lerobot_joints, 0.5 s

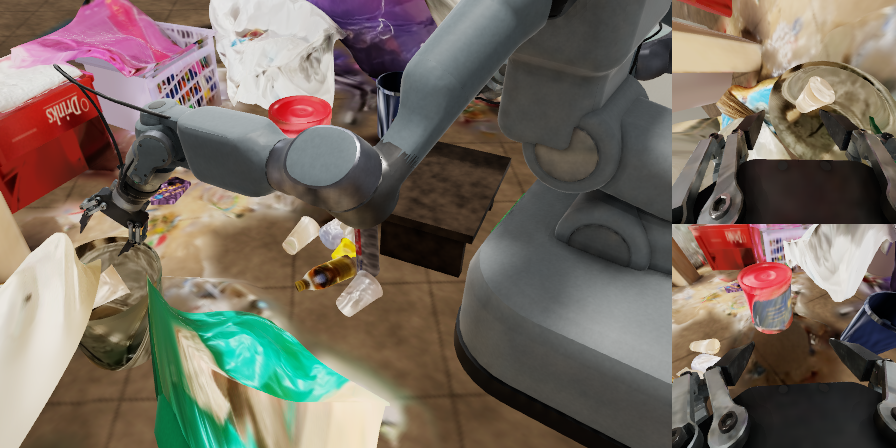R joints -92 67 23 115 21 -27 8, 415 -220 212, 80 10 -60, 13 -99 1, 101. L joints 39 -40 -3 -72 31 27 45, 599 528 215, 53 24 -81, -74 -34 -58, 75. Camera -255 994 928, 46 -65 -61, -81 -58 0
{"right_j1.pos": -91.6, "right_j2.pos": 67.2, "right_j3.pos": 23.0, "right_j4.pos": 114.8, "right_j5.pos": 21.1, "right_j6.pos": -27.1, "right_j7.pos": 8.1, "right_grip.pos": 100, "left_j1.pos": 38.7, "left_j2.pos": -39.8, "left_j3.pos": -2.7, "left_j4.pos": -72.1, "left_j5.pos": 31.0, "left_j6.pos": 27.4, "left_j7.pos": 44.8, "left_grip.pos": 73}

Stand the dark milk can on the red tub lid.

{"right_j1.pos": -91.6, "right_j2.pos": 67.2, "right_j3.pos": 23.0, "right_j4.pos": 114.8, "right_j5.pos": 21.1, "right_j6.pos": -27.1, "right_j7.pos": 8.1, "right_grip.pos": 100, "left_j1.pos": 44.4, "left_j2.pos": -30.1, "left_j3.pos": -0.6, "left_j4.pos": -86.8, "left_j5.pos": 31.8, "left_j6.pos": 20.7, "left_j7.pos": 48.8, "left_grip.pos": 84}
